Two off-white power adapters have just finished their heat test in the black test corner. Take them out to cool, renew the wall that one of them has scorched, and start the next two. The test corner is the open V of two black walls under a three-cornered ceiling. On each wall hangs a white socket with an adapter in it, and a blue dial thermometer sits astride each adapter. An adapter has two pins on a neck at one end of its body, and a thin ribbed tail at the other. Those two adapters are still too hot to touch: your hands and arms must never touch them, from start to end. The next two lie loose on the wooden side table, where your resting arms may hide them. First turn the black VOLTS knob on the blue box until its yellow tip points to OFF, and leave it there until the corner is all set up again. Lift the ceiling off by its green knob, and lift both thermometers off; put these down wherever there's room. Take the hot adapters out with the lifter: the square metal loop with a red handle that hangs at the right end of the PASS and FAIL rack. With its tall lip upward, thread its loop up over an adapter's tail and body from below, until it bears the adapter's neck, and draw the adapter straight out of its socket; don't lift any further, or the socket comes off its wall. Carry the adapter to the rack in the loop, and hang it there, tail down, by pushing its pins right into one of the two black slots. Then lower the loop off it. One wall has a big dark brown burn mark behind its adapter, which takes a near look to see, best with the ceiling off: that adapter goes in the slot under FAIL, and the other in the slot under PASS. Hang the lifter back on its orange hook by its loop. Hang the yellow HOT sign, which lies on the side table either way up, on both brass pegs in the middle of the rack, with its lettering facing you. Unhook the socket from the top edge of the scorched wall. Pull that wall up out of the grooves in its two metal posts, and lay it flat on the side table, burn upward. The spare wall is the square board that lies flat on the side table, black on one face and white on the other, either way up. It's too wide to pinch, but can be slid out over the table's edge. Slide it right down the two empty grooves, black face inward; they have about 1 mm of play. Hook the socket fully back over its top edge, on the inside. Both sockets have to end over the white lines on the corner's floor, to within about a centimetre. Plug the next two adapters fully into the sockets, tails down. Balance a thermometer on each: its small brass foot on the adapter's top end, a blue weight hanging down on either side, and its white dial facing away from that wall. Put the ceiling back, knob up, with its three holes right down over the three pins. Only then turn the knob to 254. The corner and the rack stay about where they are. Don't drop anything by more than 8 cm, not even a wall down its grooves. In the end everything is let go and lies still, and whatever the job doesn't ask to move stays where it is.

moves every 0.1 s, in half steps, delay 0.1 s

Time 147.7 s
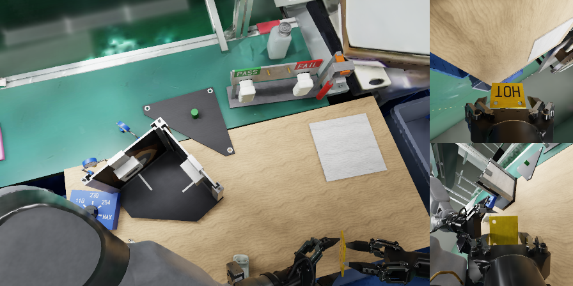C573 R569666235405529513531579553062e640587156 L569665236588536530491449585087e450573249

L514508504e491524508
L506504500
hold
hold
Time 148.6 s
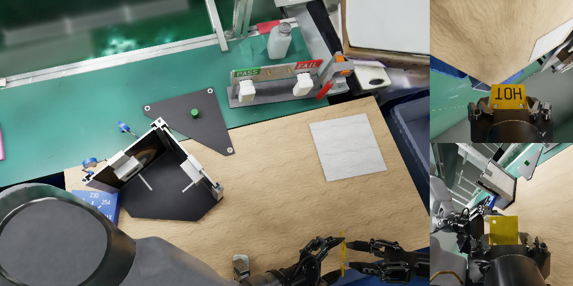C573 R569666235405529512531579553062e640587156 L571666237588536530492449586078e450576250

L500500500500500500488
L500500500500500500494
L500500500500500500494
L501500499500500500494
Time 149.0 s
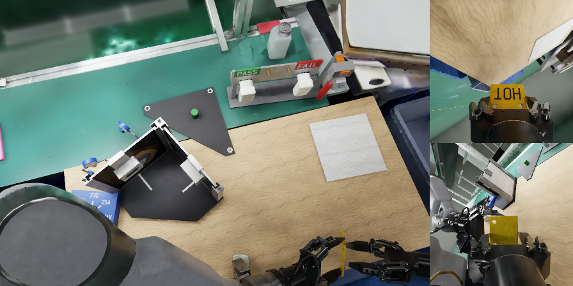C573 R569666235405529512531579553062e640587156 L571666237588536530492449586076e450576250

L501500499500500500504
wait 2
R500500500500500500516
R500500500500500500516
R500502500500500500512
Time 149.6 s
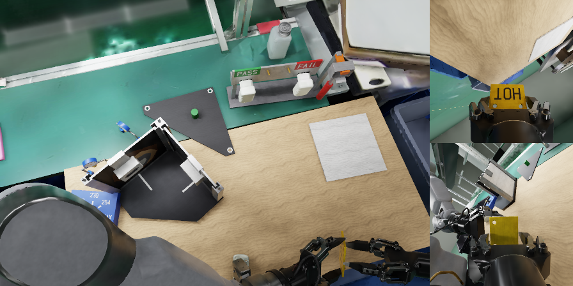C573 R569666235405529513531579553070e640587156 L572666237588536530492449586076e450576250

hold
hold
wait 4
R519496497
R537490493
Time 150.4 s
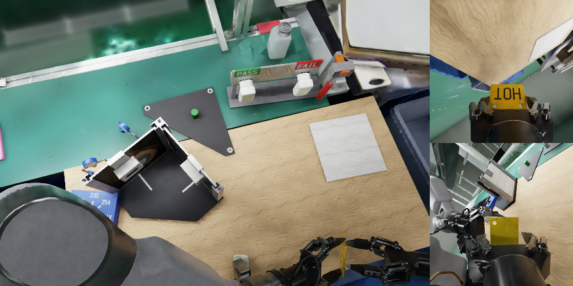C573 R569665235405528512530579554077e640587156 L572666237588536530492449586076e450576250

R553488496 L493498522494490500500
R555486496 L487496542490480501500e469516501
R547488498 L483490561487472498500e462520502
R540492499 L479488570483468496500
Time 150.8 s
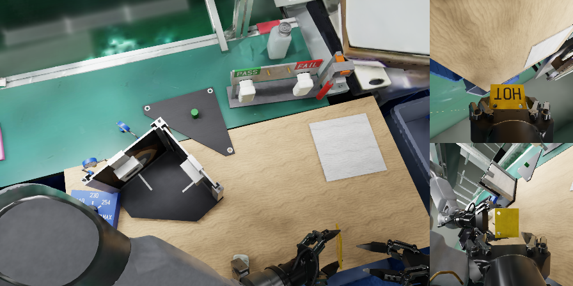C573 R578663233405528512530579554077e641587154 L569666243585538537484453587076e447578250

R521496500 L479488575483466496500
R510500502e502510490 L480486577483466496500
Re502510490 L482488576483466496500
L480486577486466496500
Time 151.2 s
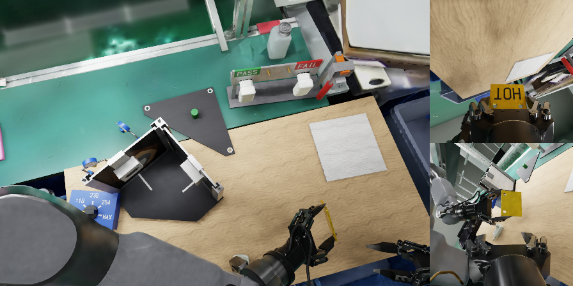C573 R582662233405529512531579554077e641587152 L565665255576542549464464586076e442580250

L480486577486466496500
L479486578483464496500
L479486578483464496500e503490497
L480486577486466496500e506488497
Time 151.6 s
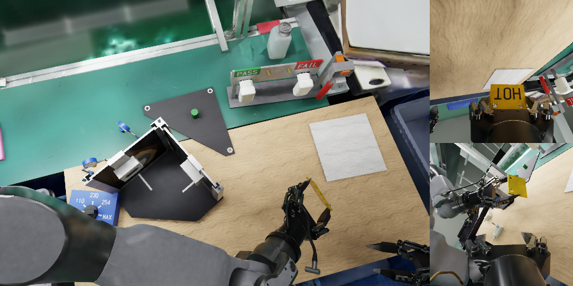C573 R582662234405529512531579554077e641588152 L560664271562549562442475578076e440581250

L482482578486466496500
L480482580485466498500
L482482581486466496500
L482484581486464496500
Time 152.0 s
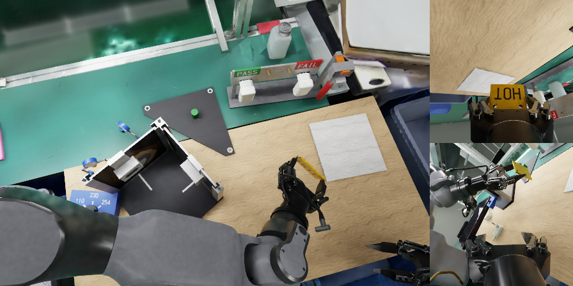C573 R582662233405529513531579554077e641588152 L554662288544557569422486561076e441580250

L480486580485464498500
L482486578483466496500e523490501
L480486580485466495500e525490501
L479482584486464496500
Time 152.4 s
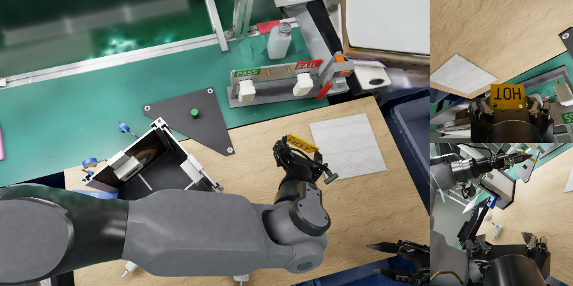C573 R582662233405529513531579554077e641588152 L550661300529565570410494543076e444580250

L477482582485464498500
L479484581485464498500
L477488582485464498500
L477488582485464498500
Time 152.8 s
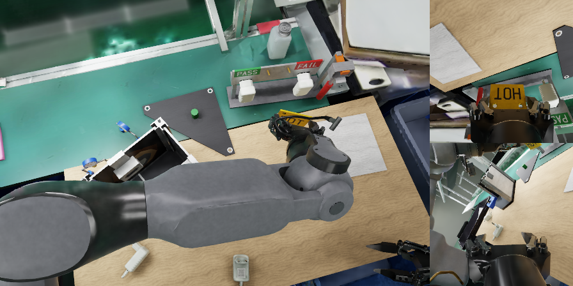C573 R582662233405529513531579554077e641588152 L545659317510574566401499517076e451580251

L476488581486464496500
L476488578486464496500
L480490564487470498500e557502497
L483490553490476498500e550500495
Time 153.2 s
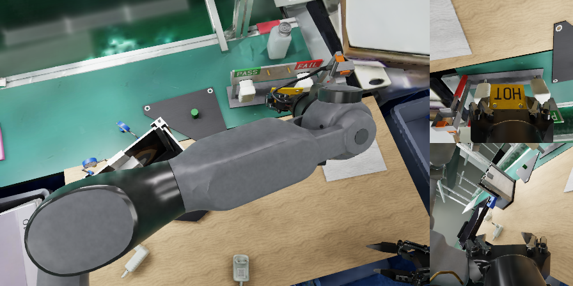C573 R582662233405529513531579554077e641588152 L541657330498581559400501495076e460582252

L485490540494484500500
L487494530497488500500
L494500514499494501500
L498500504
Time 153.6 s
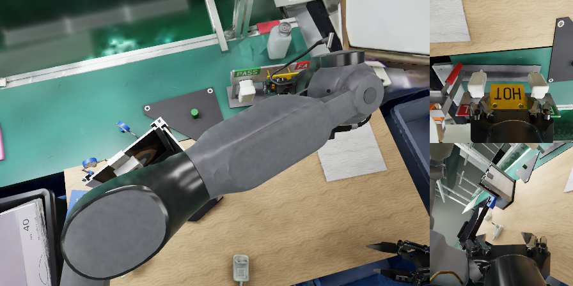C573 R582662233405529513531579554077e641588152 L539656338491584553402501482076e469583251

hold
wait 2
L497502508
L495506512
L495508515499500499500
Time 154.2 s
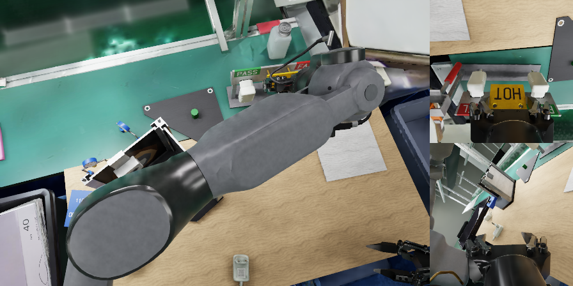C573 R582662233405529513531579554077e641588152 L538656339490584553402500482076e470583251

L498506515
L501504516
L504504513
L501504513
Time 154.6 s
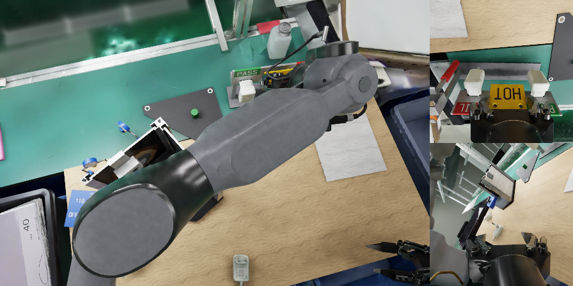C573 R582662233405529513531579554077e641588152 L537658341491585552402500482076e470585251

L501504513
L501504513
L501506510
L501502507
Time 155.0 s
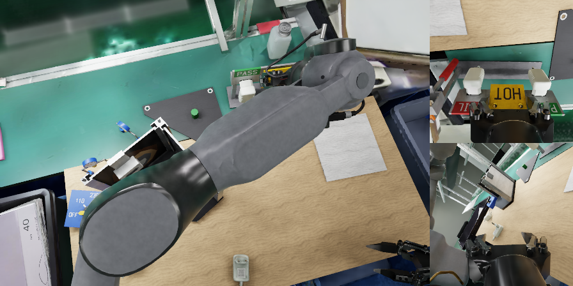C573 R582662233405529513531579554077e641588152 L537658343491585552402500482076e471586251

L503500503
L503500503
L503500503
L503500503
L504500502
L504500502
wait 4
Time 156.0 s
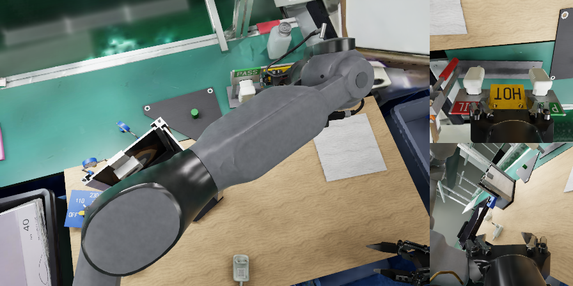C573 R582662233405529513531579554077e641588152 L537659344491585552402501482076e472586251

hold
R466502504506504497500 L500500500501500499514
R434504508512506495500 L500500500500500500512
R396494507517504495500 L499502499500502500509
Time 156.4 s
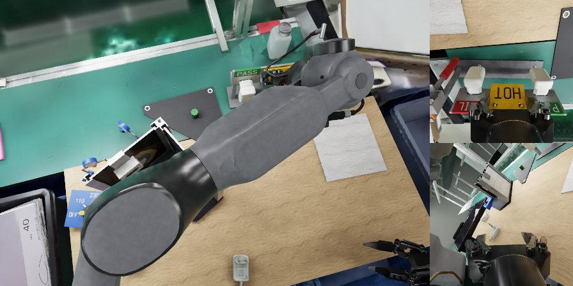C573 R579664235406531516535576554077e641589149 L537659344491584553402501482081e471586251

R380494511522506491500
R372492508522506491500 L501474483
R371492506520506493500 L505448466
R369492505522506494500e501508504 L499442460499496496500
